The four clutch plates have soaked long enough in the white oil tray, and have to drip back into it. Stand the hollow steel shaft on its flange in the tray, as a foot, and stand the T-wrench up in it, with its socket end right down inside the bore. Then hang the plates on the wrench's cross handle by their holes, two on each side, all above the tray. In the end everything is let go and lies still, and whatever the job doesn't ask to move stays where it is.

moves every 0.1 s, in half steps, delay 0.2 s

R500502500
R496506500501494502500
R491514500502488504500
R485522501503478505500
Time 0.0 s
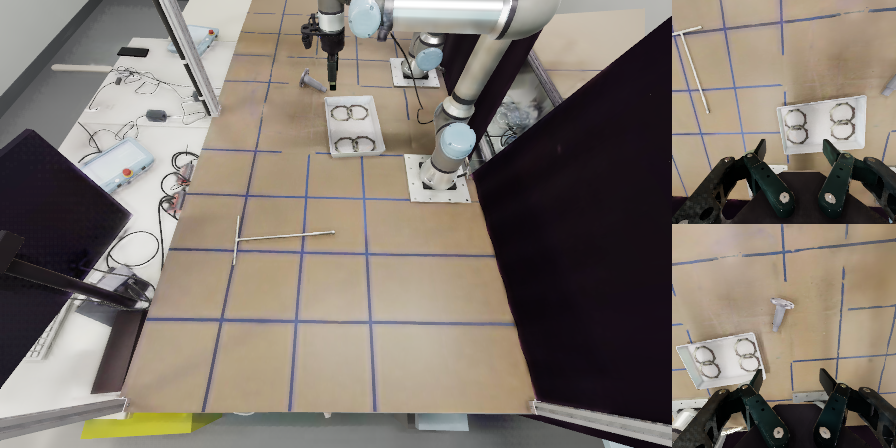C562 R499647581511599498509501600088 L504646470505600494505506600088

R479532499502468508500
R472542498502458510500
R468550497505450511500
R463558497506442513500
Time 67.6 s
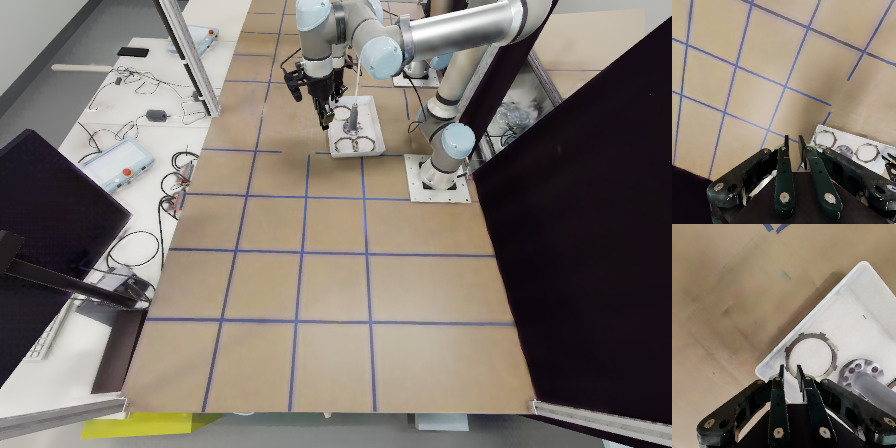C562 R507712535501600499577498436023 L497646419507600496462506592018

R500516500
R500516500
R500514500
R500512500503500501500
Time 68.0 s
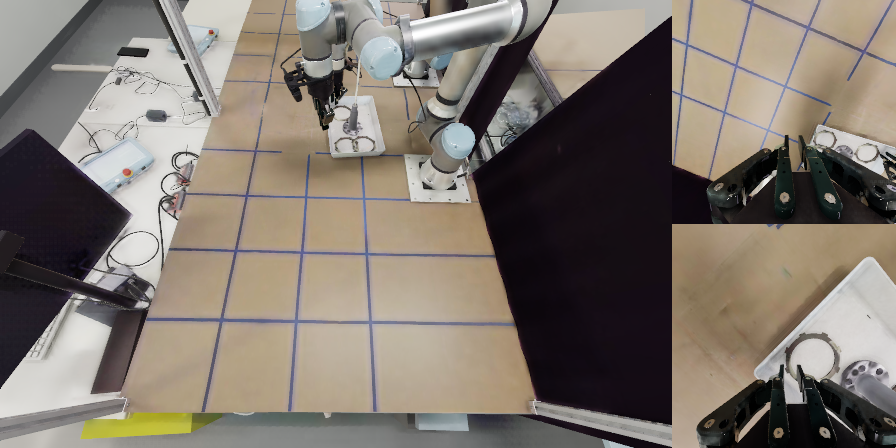C562 R507713535501600499577499436023 L497646419507600496462506592018

R500512500
R500512500
R500512500
R500512500
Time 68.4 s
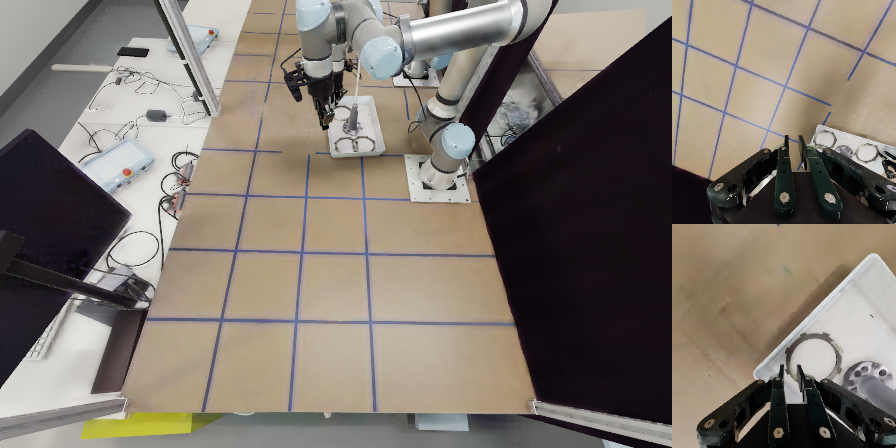C562 R507714535501600500577499436023 L497646419507600496462506592018

R500512500
R500510500
R500510500
R501510502
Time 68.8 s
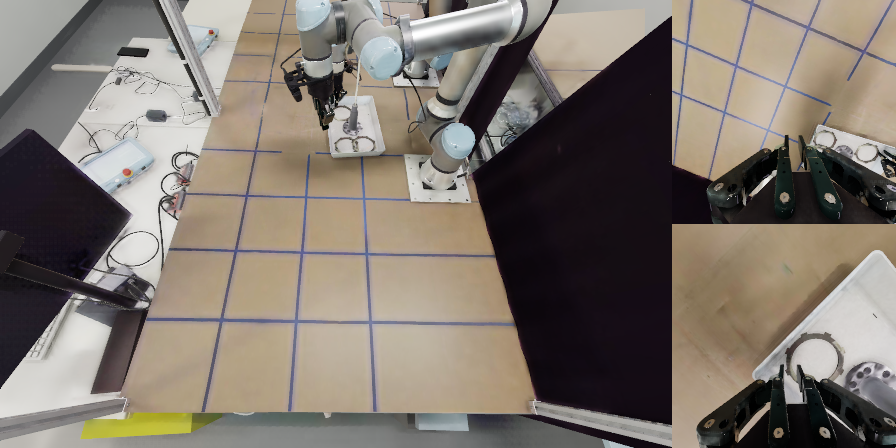C562 R507716535500600500577500436023 L497646419507600496462506592018

R501510502
R501510502
R501508502
R501506502
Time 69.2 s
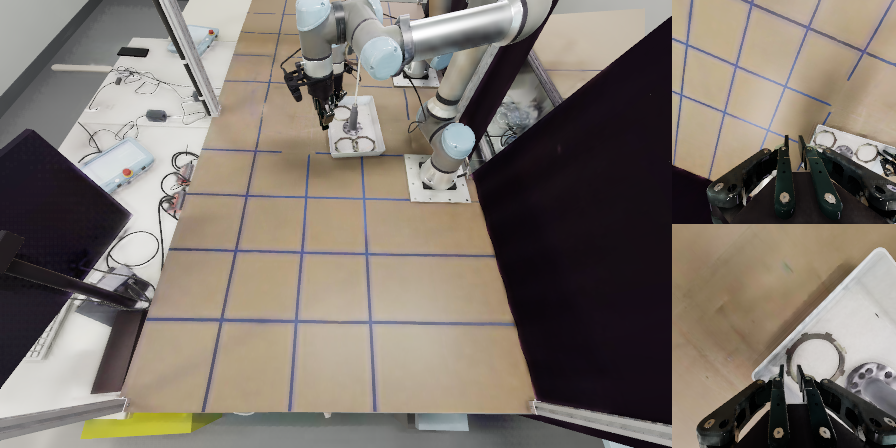C562 R507716535500600500577500436023 L497646419507600496462506592018

R501504502
hold
L501508506
L504532522500494500500
L512568549499488503500
L524610579499480503500
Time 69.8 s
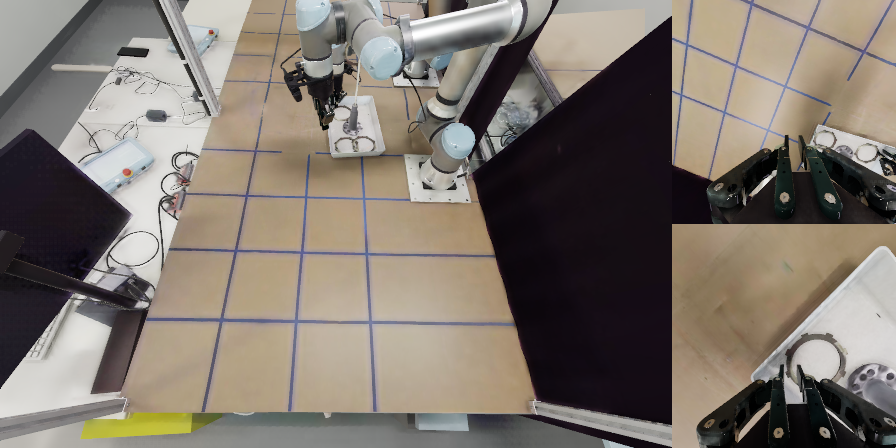C562 R507717535501600500577500436023 L497646419507600496462506592018

L543650610498474505500
L568684634499468507500
L597710653500462509500
L584668622501470506500
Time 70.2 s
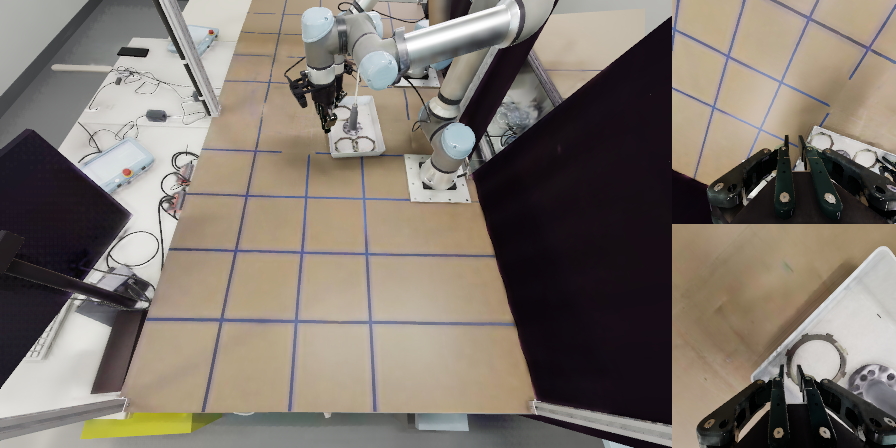C562 R507717535501600500577500436023 L500661429506600497454506589018

L609676628501466506500
L636680628501464506500
L614642601503472505500
L640650604503468505500
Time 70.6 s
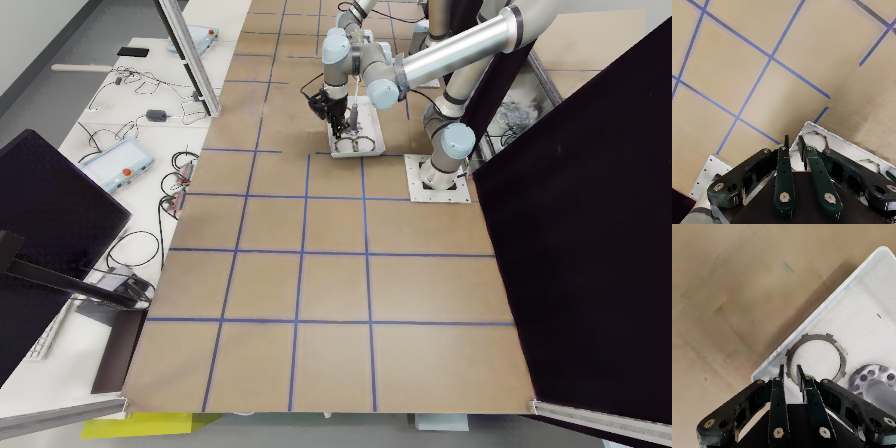C562 R507717535501600500577500436023 L511683445504600497442504581018

L657650598503468505500
L676650596503466505500
L680640586503468505500
L665618568503472505500
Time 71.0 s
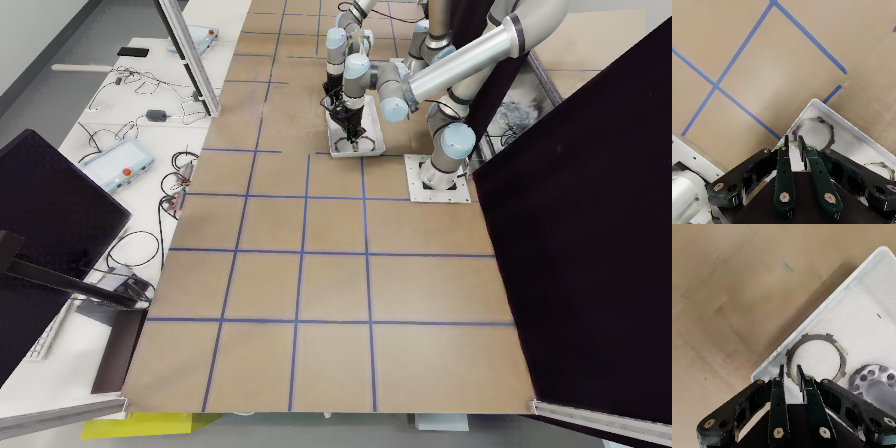C562 R507717535501600500577500436023 L528702458502600499432502573018

L630586547502478504500
L587556530501486502500
L552530517501492502500
L527516510
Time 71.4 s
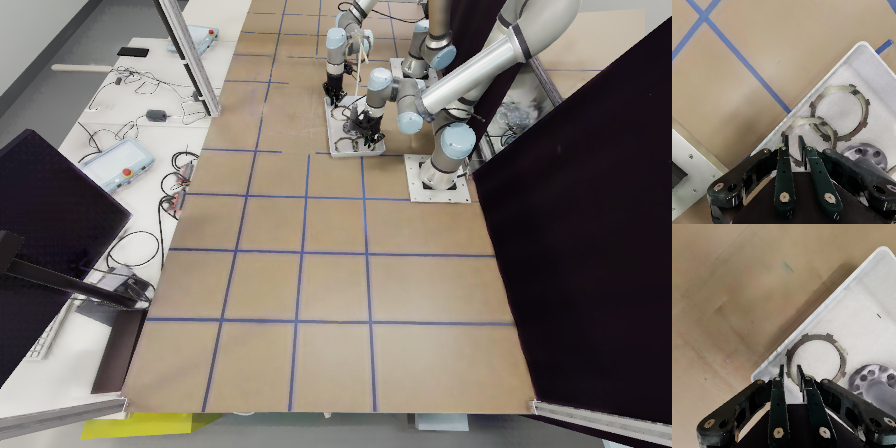C562 R507717535501600500577500436023 L547715466500600499424500565018

L513506505
L505502502
hold
hold
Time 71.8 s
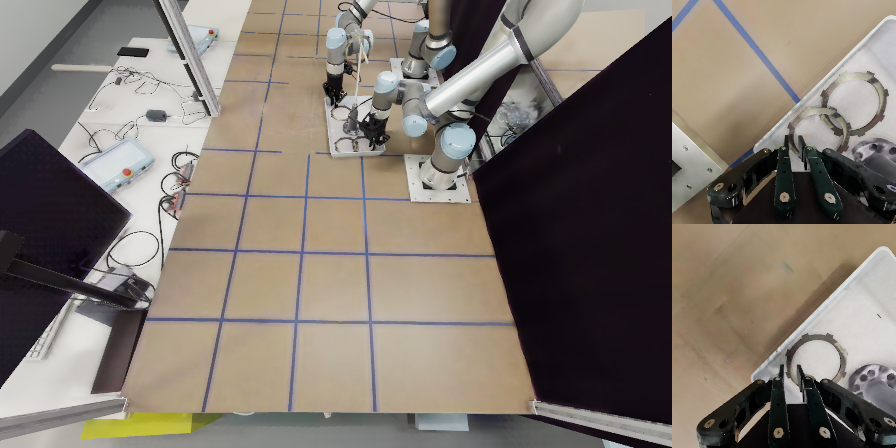C562 R507717535501600500577500436023 L550717467500600500423500564018

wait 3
R501508502 L500508500
R504516503 L502516499
R504522503501498502500 L502524499
R504522505 L502520499
R504524503 L501520497
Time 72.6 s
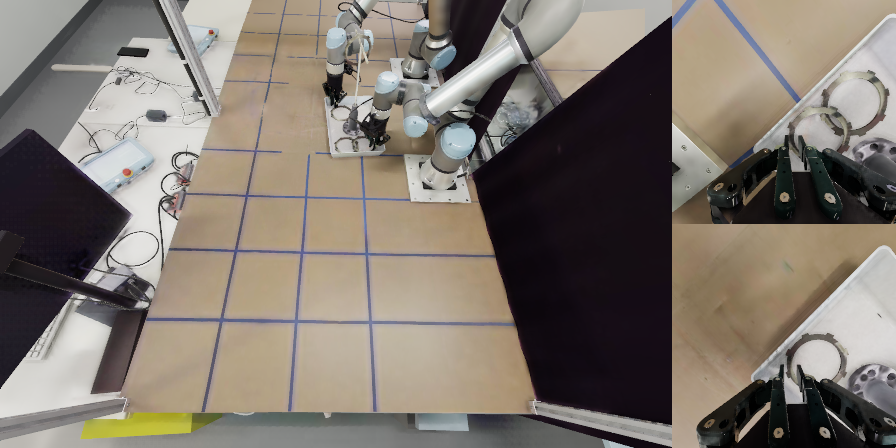C562 R507718535500600500577500436023 L550718467499600500423500563018

R504524503 L501520497
R503520501 L501518497
R503518501 L501514497
R503514501 L500510500
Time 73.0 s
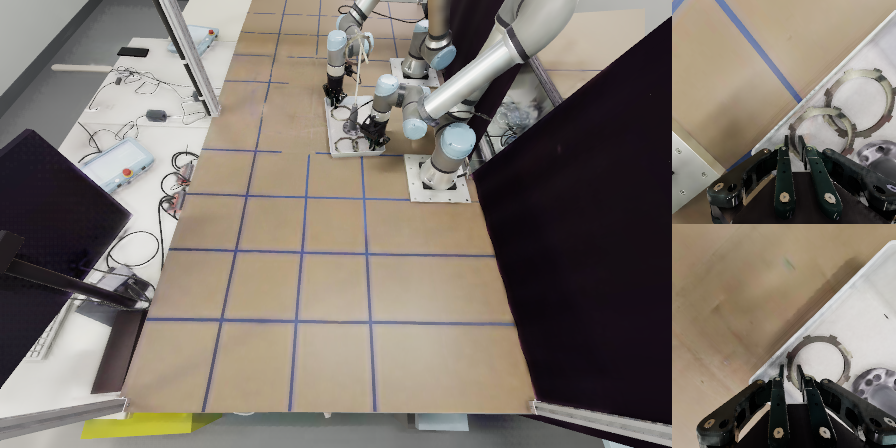C562 R507720535500600500577500436023 L550720467499600500423500564018

R503510501 L500508500
R503508501499500498477 L500506500499500498482
R503506501499500498477 L500504500499500498482
R503506501499500498477 L500502500500500500482
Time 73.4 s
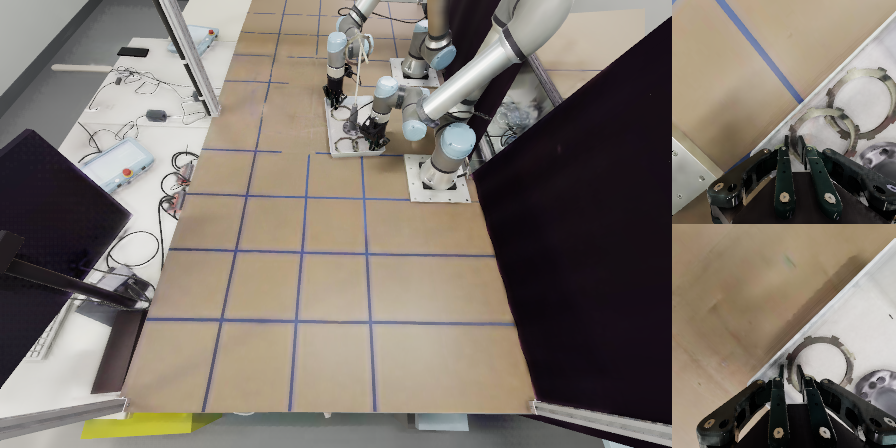C562 R507721535500600500577500437023 L550721467499600500423500564018

hold
R500502500500500500486 L499500498500500500488
R501502502500500500486 L499500498500500500488
R501498502500500500486 L500496500500500500488
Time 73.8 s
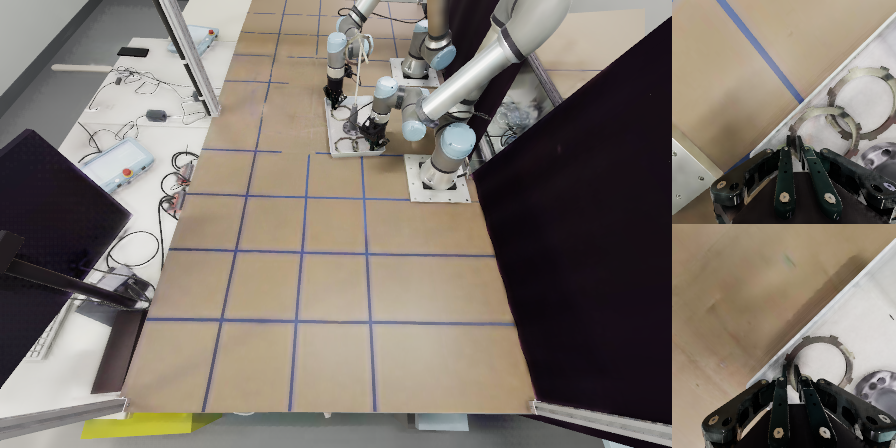C562 R507722535500600500577500437014 L550722467500600500423500564012

R503494501 L500492500
R503482501 L500480500
R503470501 L500468500
R500458500 L500460500
R497458499 L500462500
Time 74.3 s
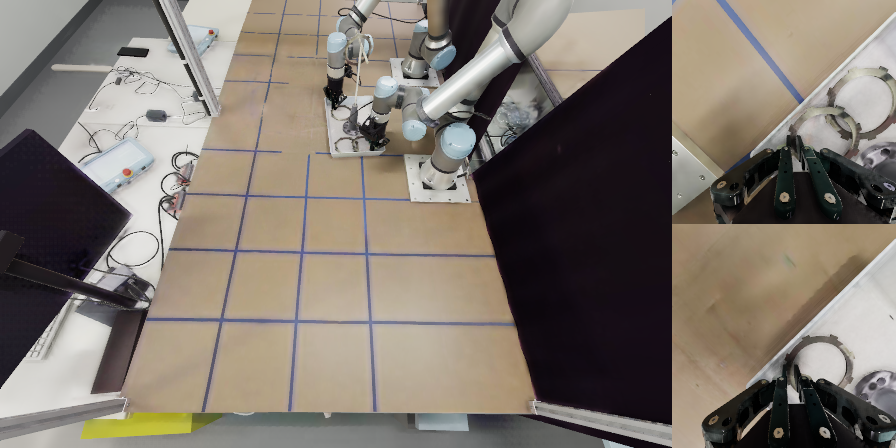C562 R508721536501600500577500437014 L550721467500600500423500564012

R496466497 L500470500
R497476499 L500480500
R497484499 L498488501
R497488499 L498494501
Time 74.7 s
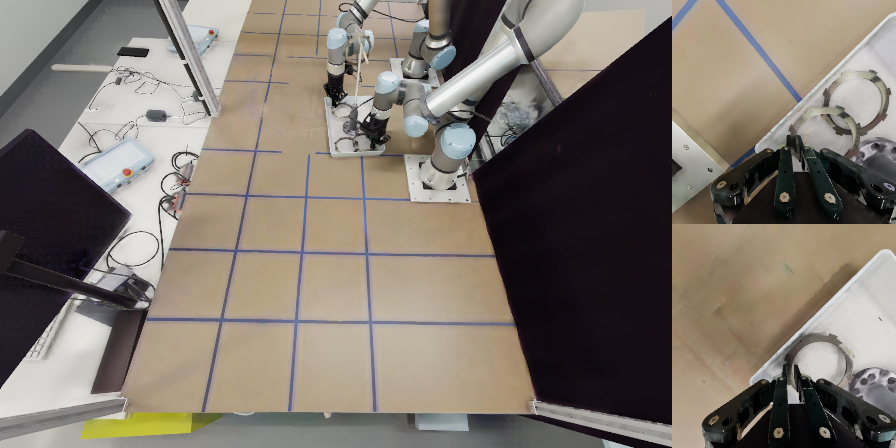C562 R508717536501600500577500437014 L551717467500600500423500564012

R497490499
R497492499
R497494499
R497496499
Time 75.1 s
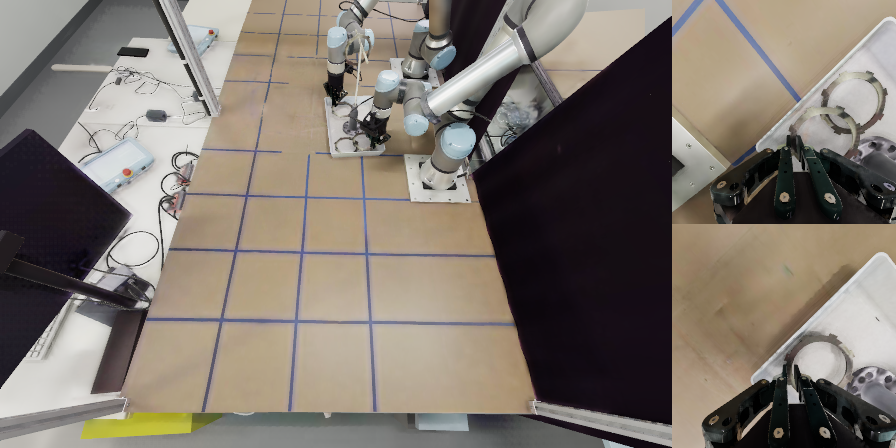C562 R508716536501600500577500437014 L550716467500600500423500564012

hold
hold
hold
hold
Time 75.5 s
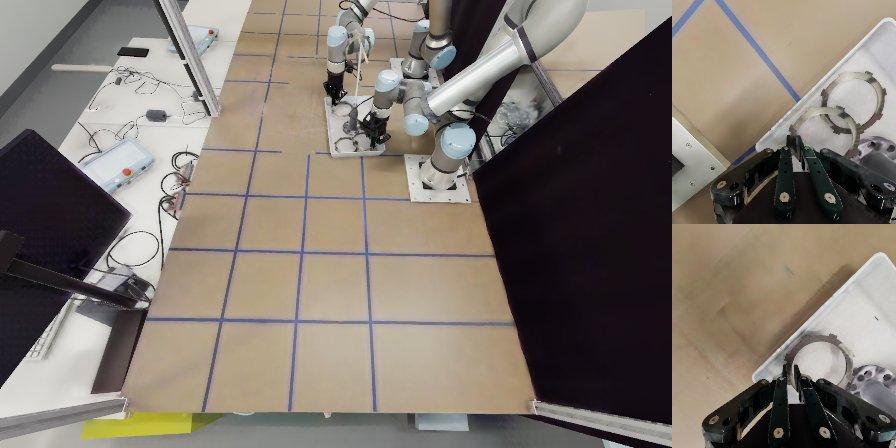C562 R507716535500600500577500437014 L550716467500600500423500564012

hold
L502500499501500497490
L502500499504504494490
L504500498505508487490
L503496496510514480490
L505492496514520473490
L507484497521526466490
L509476496528530460490
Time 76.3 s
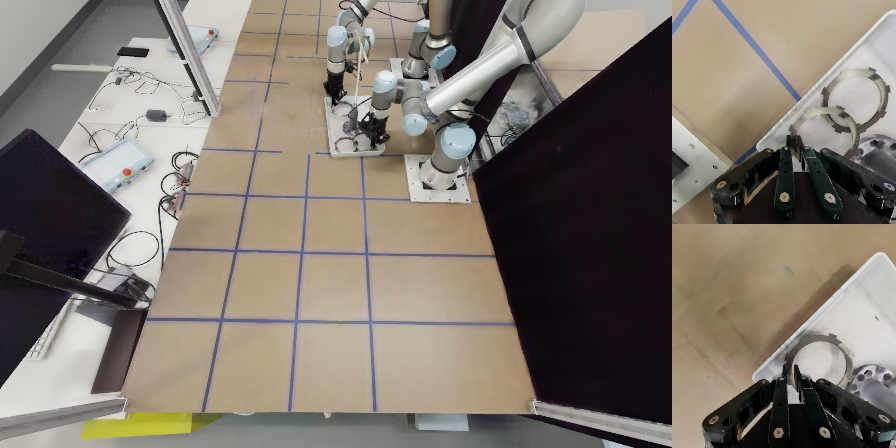C562 R507716535500600500577500437014 L551716467506600502425503567012

L510464498535532457490
L509452500543534455490
L507436501552532456490
L506422504560530458490
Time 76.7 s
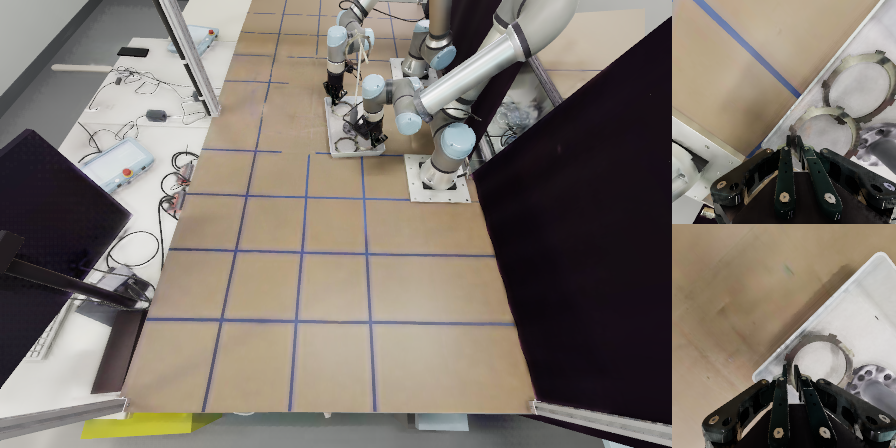C562 R507716535500600500577500437014 L552713466523597512435506576012

L502406504566528462490
L497392504571524469490
L491382504576518473490
L484372503577512479490
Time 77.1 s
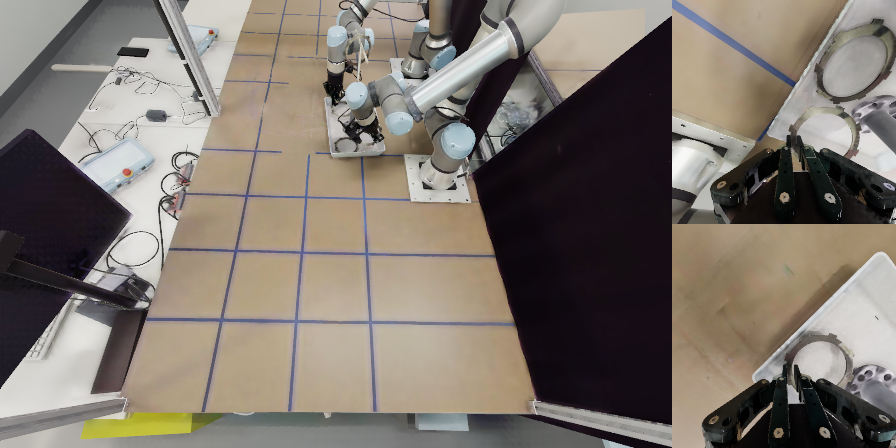C562 R507716535500600500577500437014 L553703467542585530446497584012

L477368502576508484490
L471368500573502490490
L468372497568498494490
L467382496561496498490
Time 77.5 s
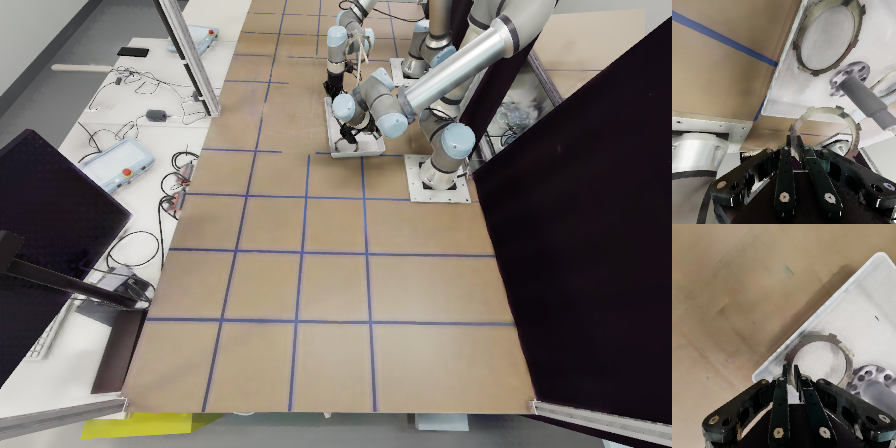C562 R507716535500600500577500437014 L551688467552568552450475583012

L468396493551494500490
L472414493543494502490
L479436492529494502490
L485458496521496501490
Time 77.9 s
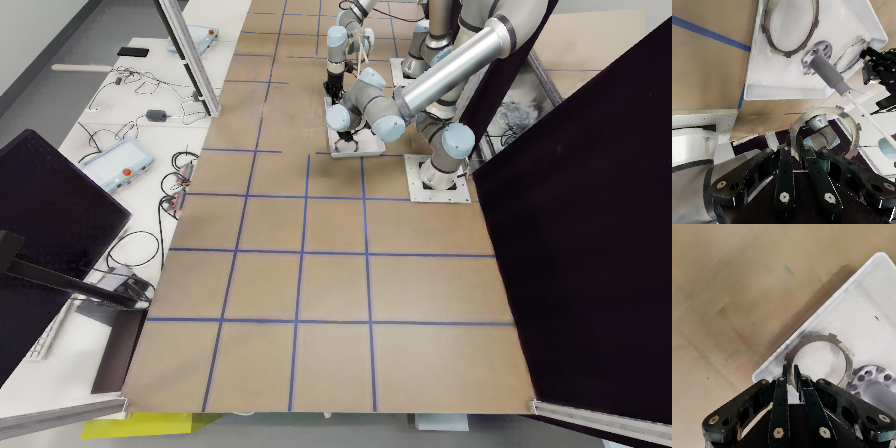C562 R507716535500600500577500437014 L547675467551552568448456573012

L492476497512496501490
L495486498505498502490
L497494499
L497496499
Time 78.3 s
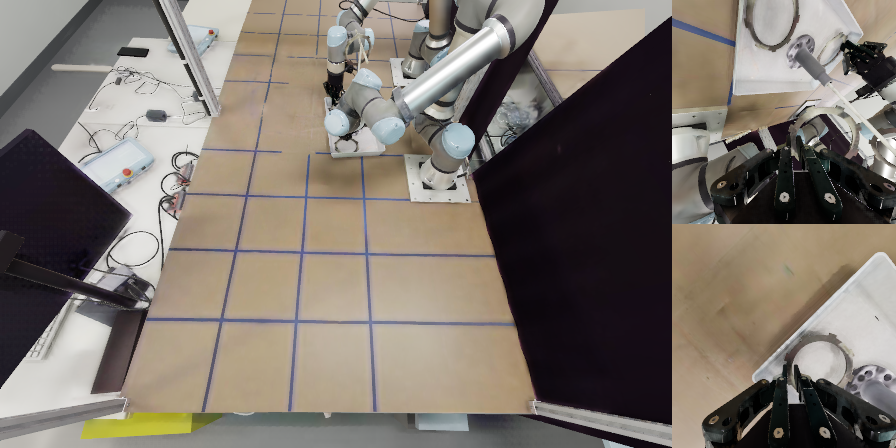C562 R507716535500600500577500437014 L546670466550547573447450568012

L500494500504498500490
L503484501512496501490
L506470504526492503490
L510452506538488506490
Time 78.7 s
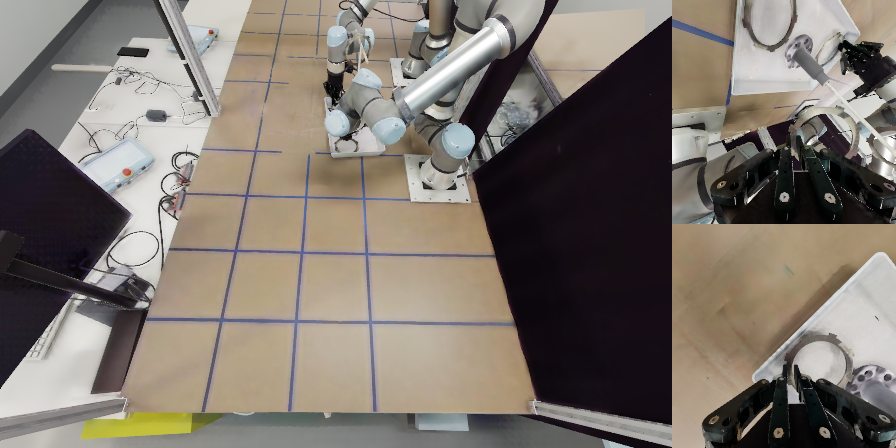C562 R507716535500600500577500437014 L545669466549546574447449567012

L508434507552482511490
L503420507560474516490
L494408505567466519490
L485402501567460524490
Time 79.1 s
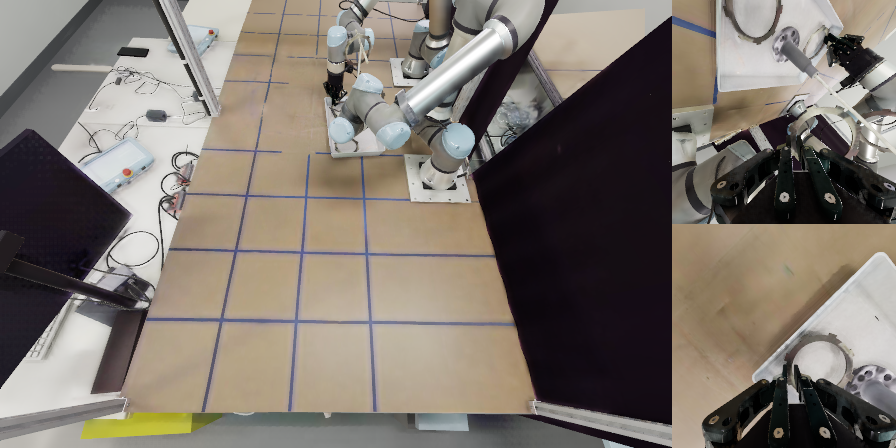C562 R507716535500600500577500437014 L546664467545537582445439557012

L476402496564456527490
L469408490557456526490
L470422488547460524490
L474442488533468518490
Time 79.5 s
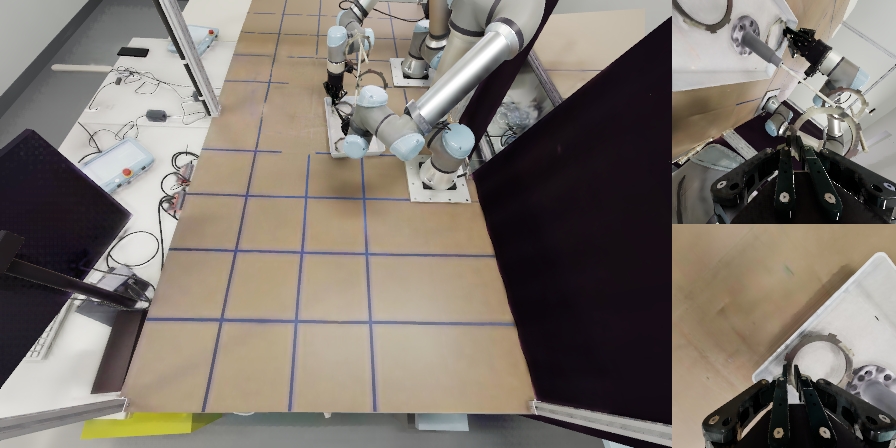C562 R507716535500600500577500437014 L544652467526513596446420526012

L483462492521478512490
L489478496512486507490
L495490498506492504490
L498496501
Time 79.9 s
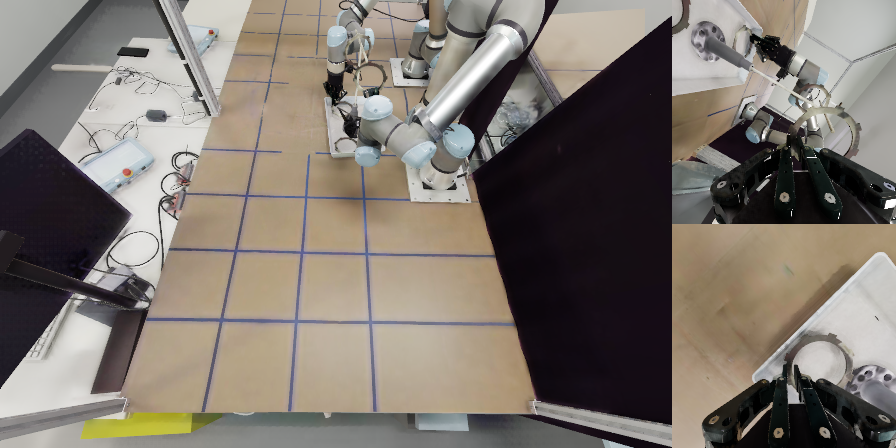C562 R507716535500600500577500437014 L541645465514501599450414508012

hold
hold
R500498500501500497490
R503492501498498490490
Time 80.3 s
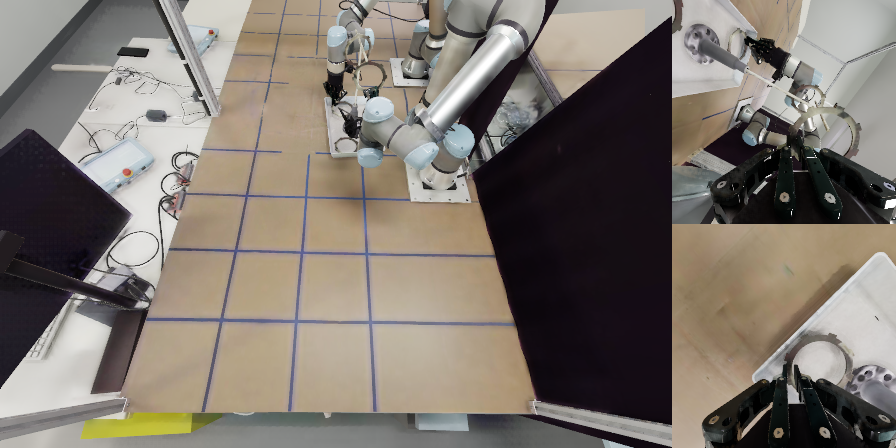C562 R507716535500600500577500437014 L541644465512500599451413506012

R505484502493494481490
R509470505488492470490
R511456506482490462490
R514436507476490454490
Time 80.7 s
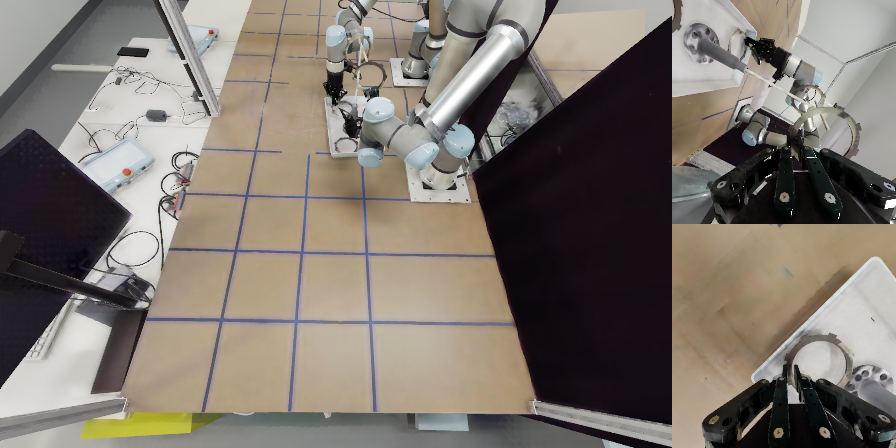C562 R508715536505600499578495438014 L541644466512500599451413506012

R517420508470490450490
R519404507465492450490
R518396505462494452490
R515394504464498457490
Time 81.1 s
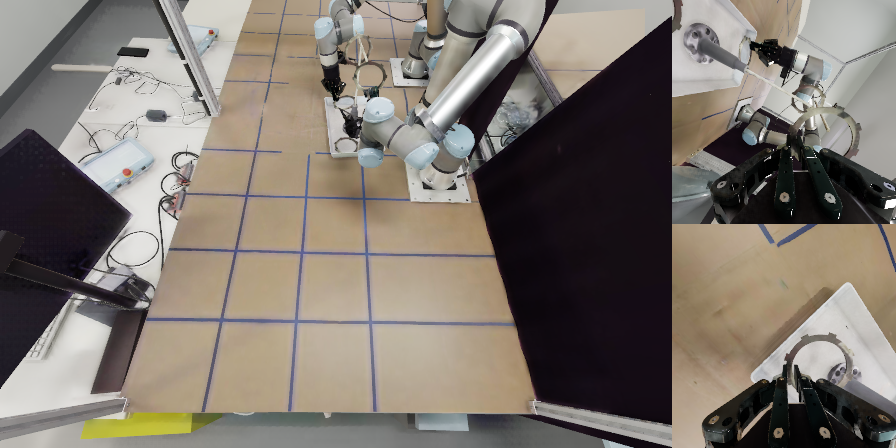C562 R510708536525596490578474443014 L541644466512500599450413506012

R511402504468500464490
R507422501475500474490
R503446501483500484490
R501468502489500492490
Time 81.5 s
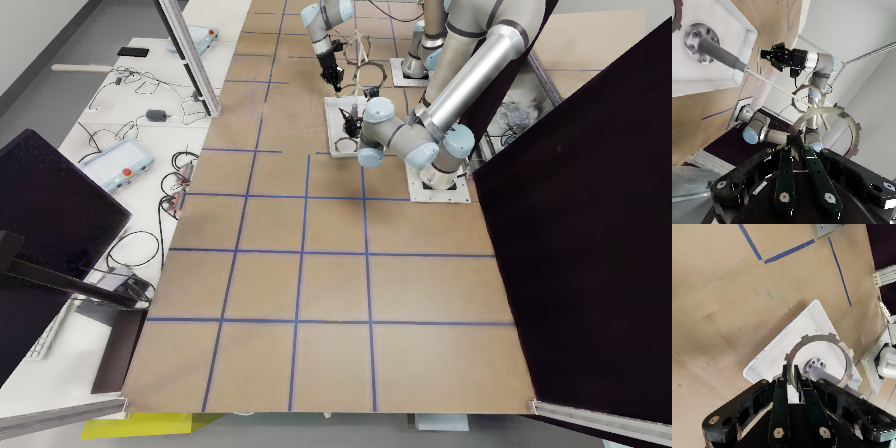C562 R512696537541588477572453449014 L541644466512500599450413506012

R500482500494500496490
R498492501
R498496501
hold
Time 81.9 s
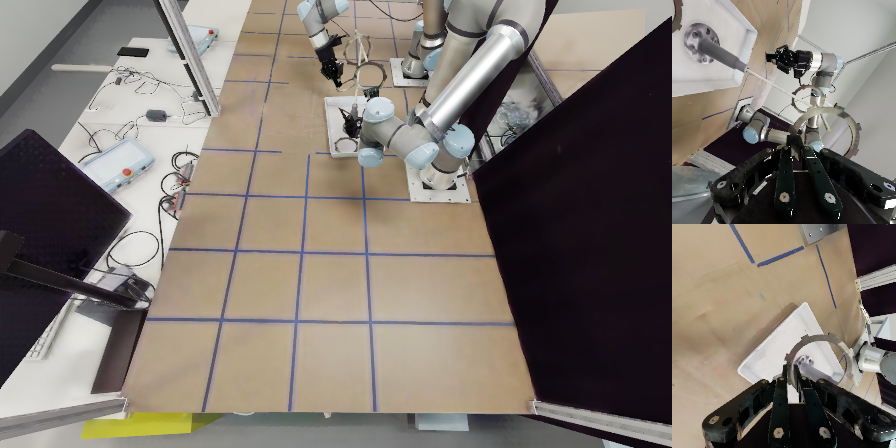C562 R512692537545585473570448451014 L541644466512500599450413506012

R504494503496502497490
R518482505489502490490
R538462506477504480490
R558436506460508468490
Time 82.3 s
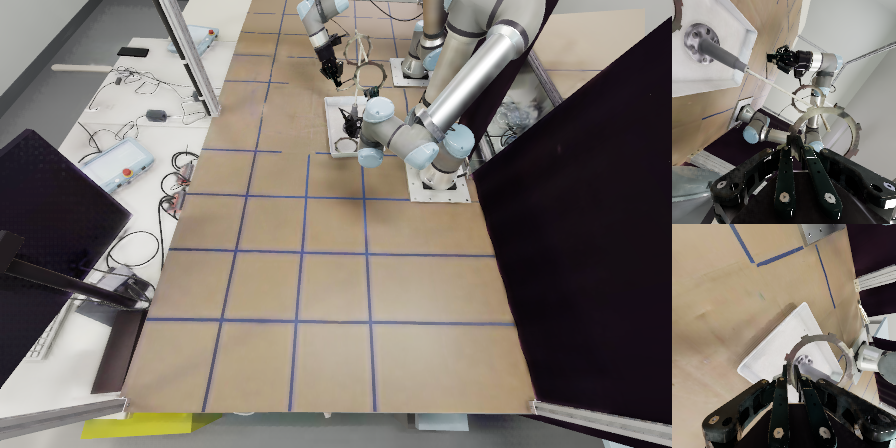C562 R512691537545585472569447452014 L541644466512500599450413506012

R571406504445516459490
R572376502430524455490
R559350499420536456490
R539332497415546460490
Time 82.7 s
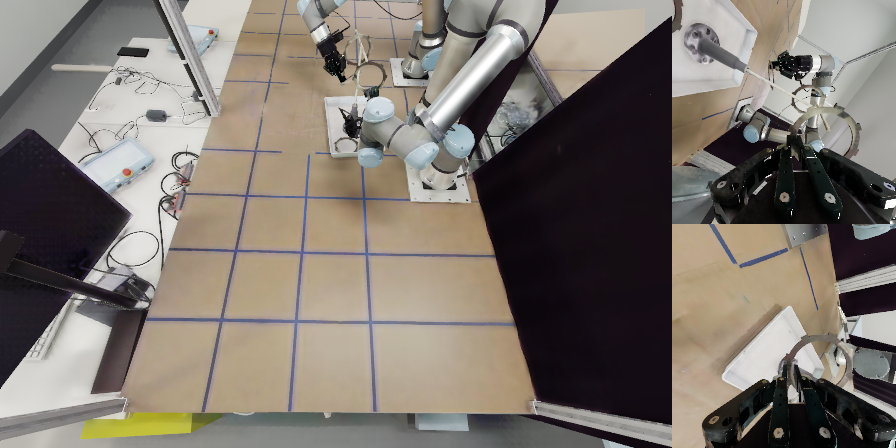C562 R519683538555571456559430460013 L541644466512500599450413506012

R513324499416556467490
R488328503423562472490
R468344508432562479490
R459370512447558485490
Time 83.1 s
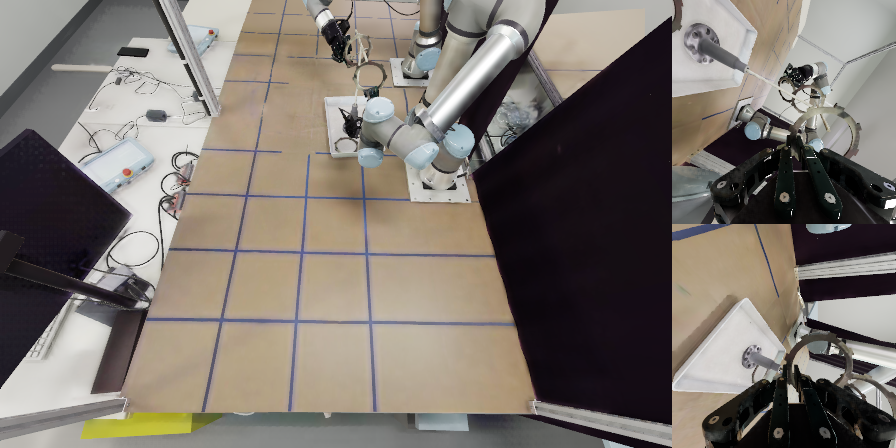C562 R524663537553541426540411479013 L541644466512500599450413506012

R462404513462546489490
R472438511475532494490
R484466508488518497490
R491484504493510499490
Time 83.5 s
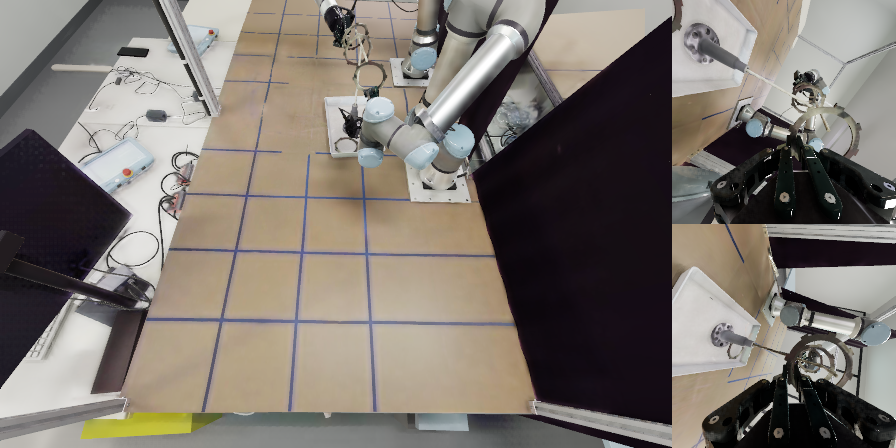C562 R520648539536520409531405491013 L541644466512500599450413506012

R496494502
hold
hold
hold
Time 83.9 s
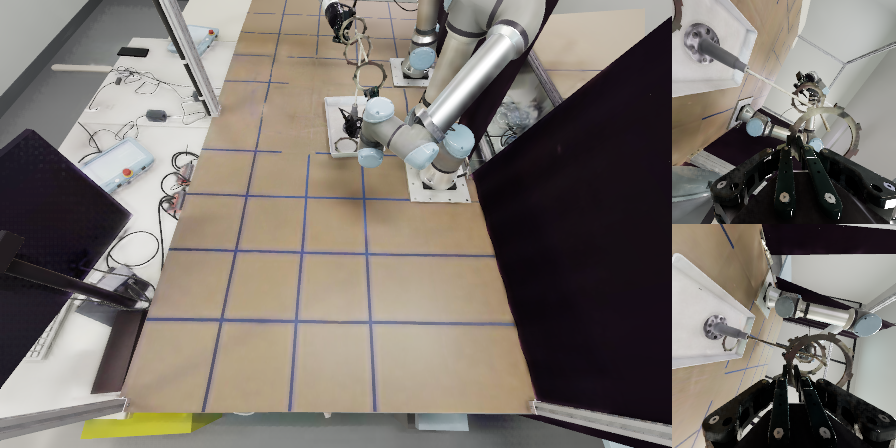C562 R518645539532518407530405493013 L541644466512500599450413506012

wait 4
R503500492 L499500512
R503500483 L497500521
R503498474 L494500534
R505498469 L494500543
R503498465 L494502547
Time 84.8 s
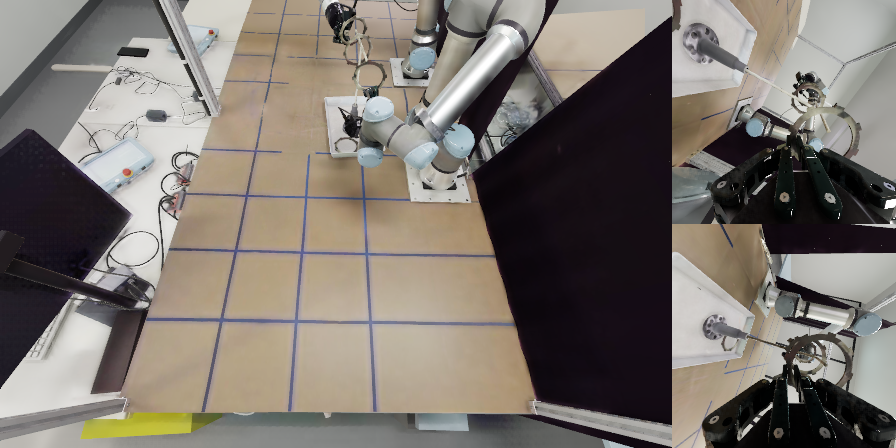C562 R519646538532517407530405493013 L541644467512500599450413506012

R505498464 L493502550
R504498467 L494502545
R504498467 L494502543
R504498467 L494502545
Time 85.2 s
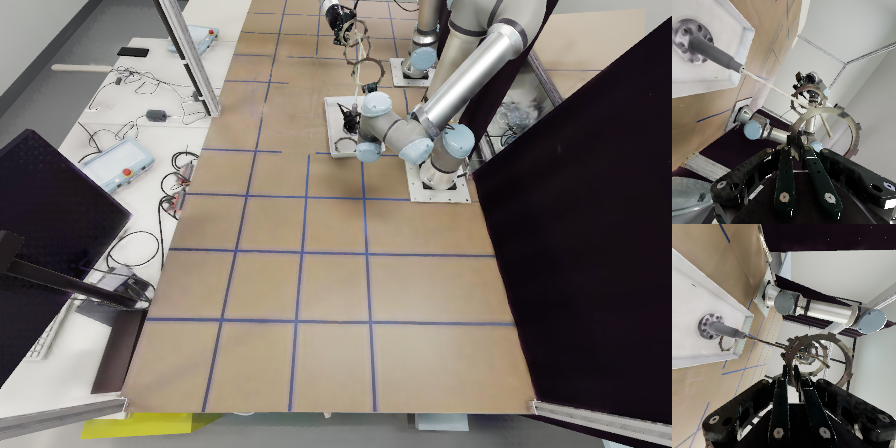C562 R519645534532517407530405493013 L540644472512500599450413506012

R504498467 L493502545
R503498465500498500490 L492502548
R505498464 L493502550
R505498464 L493502550
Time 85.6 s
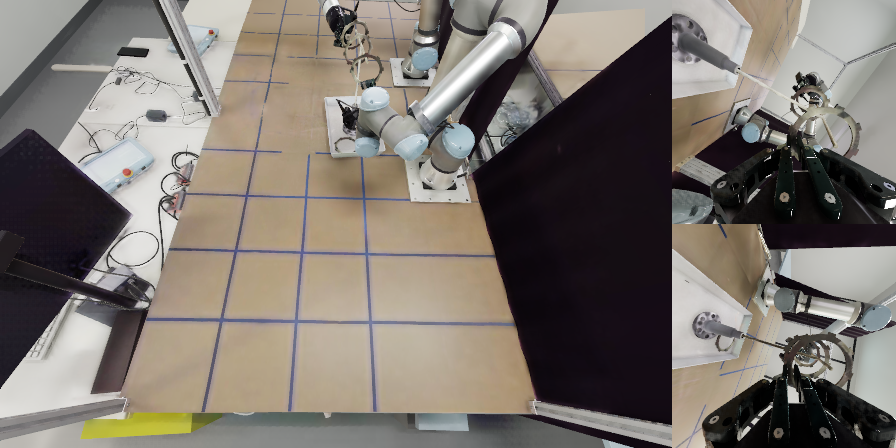C562 R520645530532517407530405493013 L539645478512500599450413506012

R503498468 L494500545
R503502465 L494504543
R504506463 L494508543
R505510460 L494512545
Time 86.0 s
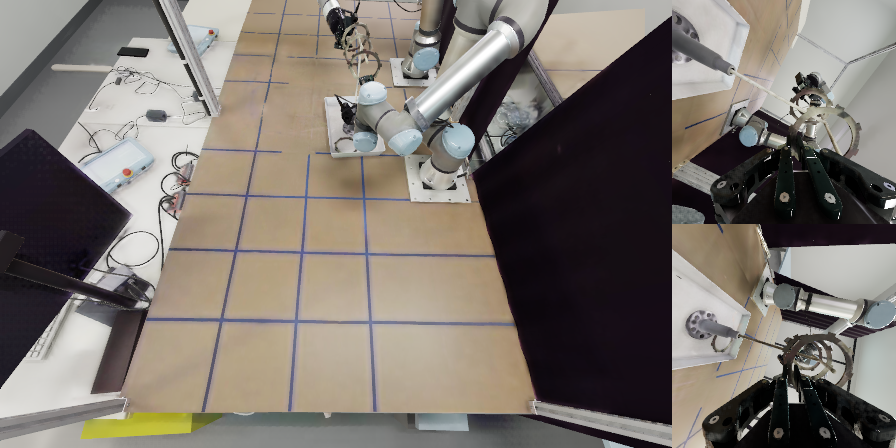C562 R520645527532517407530405493013 L538645483512500599450413506012

R505512464 L494512538
R504512471 L497512530
R503512479 L498512523
R502510486501500497517 L499510516500500500518
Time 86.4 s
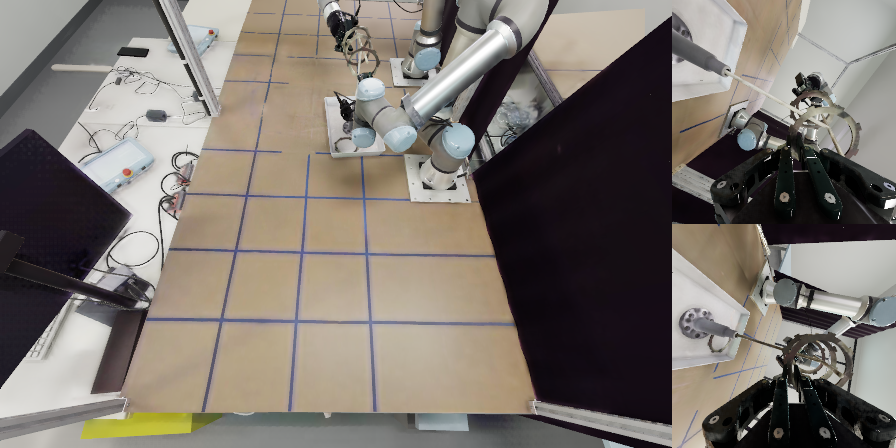C562 R521646522532518407531405493013 L537646488512500599451413506012

R500508491501500497517 L500508509500500500518
R500508496499500498517 L500508504500500500518
R499508498500500500517 L499508503500500500518
R498508510500500500509 L502506490500500500506
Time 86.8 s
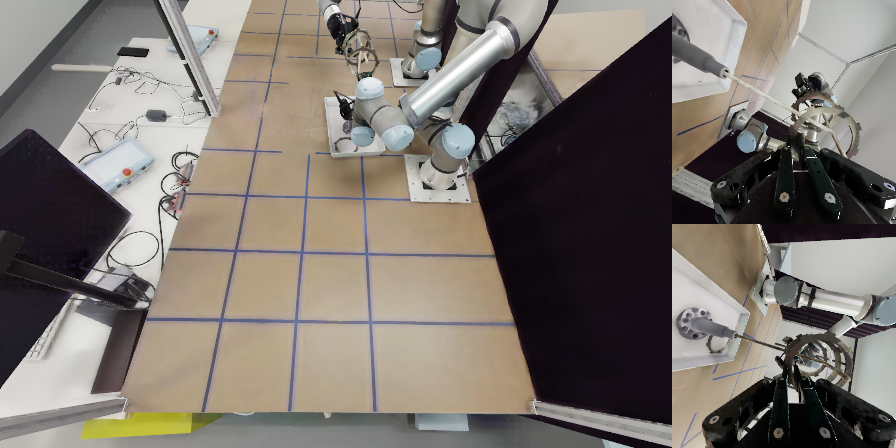C562 R521647521533518407530405493021 L537647490512500599451413506021

R497506521 L503506479
R495506531 L506504471
R495504531 L505504469
R493506532500500500520 L504502476
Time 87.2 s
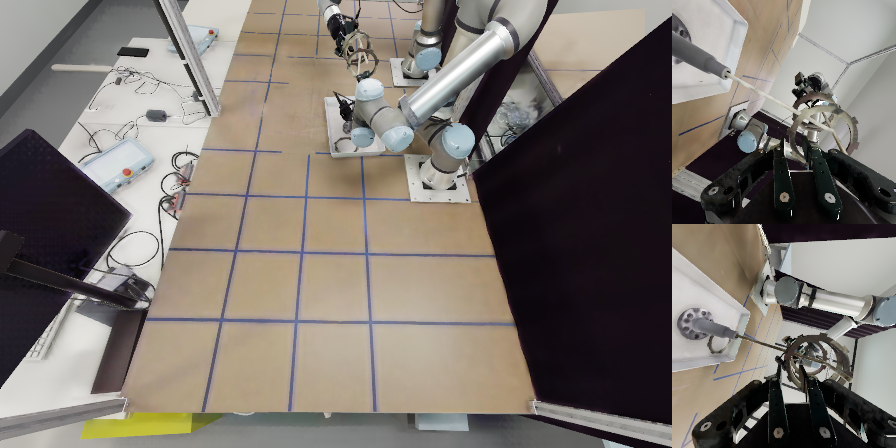C562 R521648522533518407530405493030 L537648489512500599451413506027

R492506530500500500520 L504502485
R494504525500500500520 L503502492
R494504525500500500540 L500502496
R495504522500500500540
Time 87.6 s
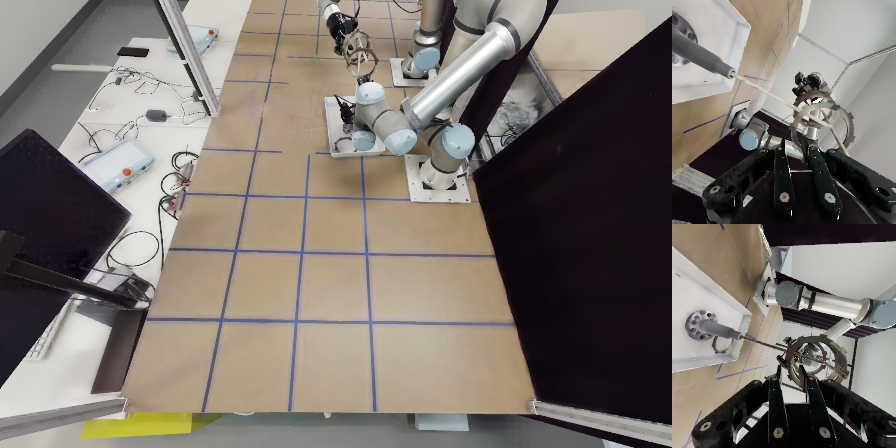C562 R520648525533518407530405493037 L537648486512500599450413506027

R495504522500500500537
R495504522500500500537
R495502522500500500523
R494502520500500500508
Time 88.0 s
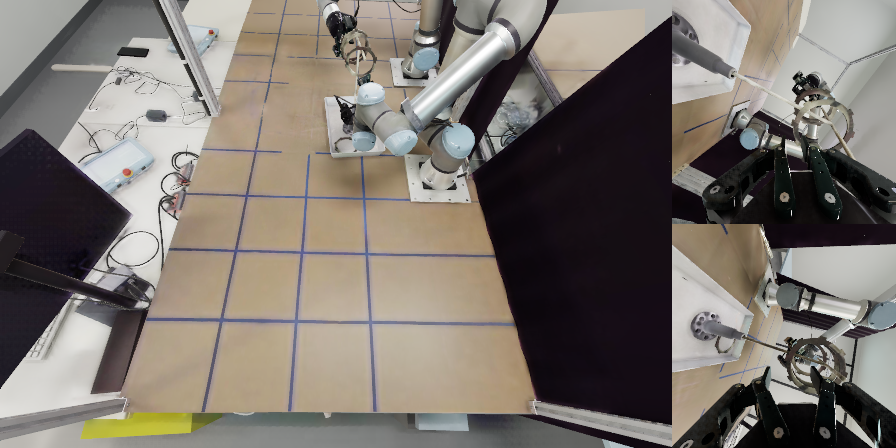C562 R520649528533518407530405492072 L538648486512500599450413506027

R495502518
R495502518
R496502515
R495502513
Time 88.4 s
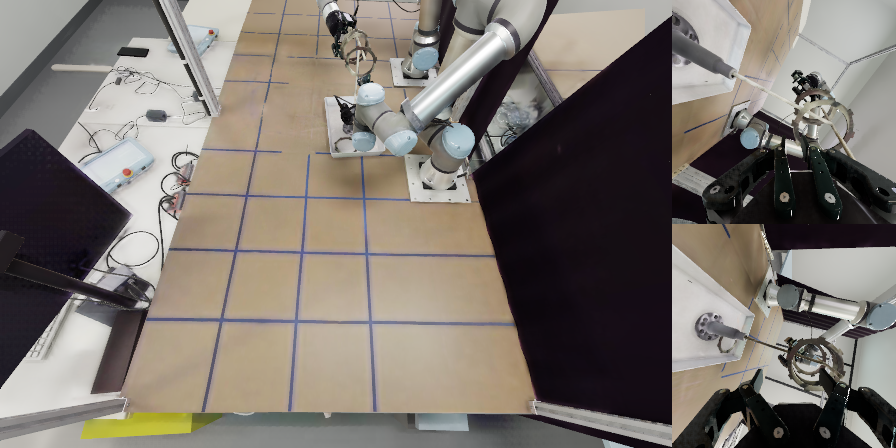C562 R519649531533518407530405492087 L537648486512500599451413506027

R497502512
R496502511
R496502511
R496502511
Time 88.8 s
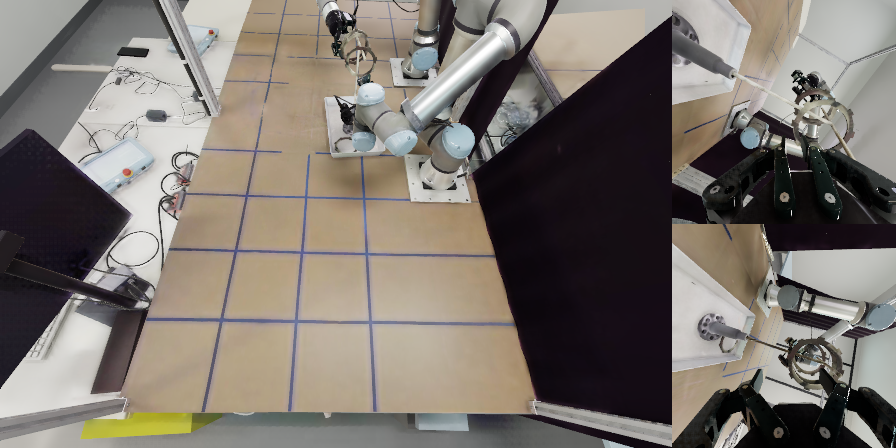C562 R519649532533518407530405492087 L537648486512500599451413506027

R496502511
R498502510
R497502508
R497500508
